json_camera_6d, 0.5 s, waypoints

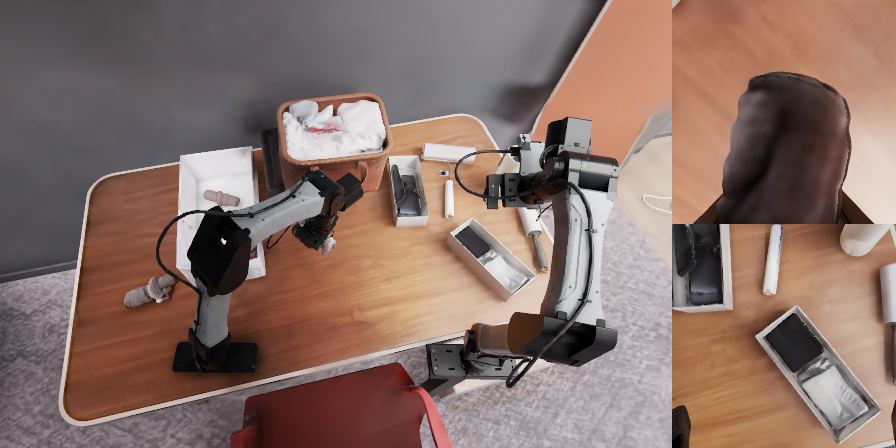R 366 -58 788, -1 6 100, 100 1 1, 98. L -62 37 972, -20 39 90, 50 -75 44, 41. Camera 956, -1 -51 -86
{"right": {"position": [0.366, -0.058, 0.788], "rotation": [0.008, -0.998, 0.061, 1.000, 0.008, 0.010], "gripper": 0.098}, "left": {"position": [-0.062, 0.037, 0.972], "rotation": [-0.841, -0.539, 0.041, 0.501, -0.748, 0.435], "gripper": 0.041}}

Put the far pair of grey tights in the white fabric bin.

{"right": {"position": [0.366, -0.058, 0.788], "rotation": [0.008, -0.998, 0.061, 1.000, 0.008, 0.010], "gripper": 0.098}, "left": {"position": [-0.187, -0.015, 0.925], "rotation": [-0.464, -0.857, 0.223, 0.867, -0.387, 0.313], "gripper": 0.000}}
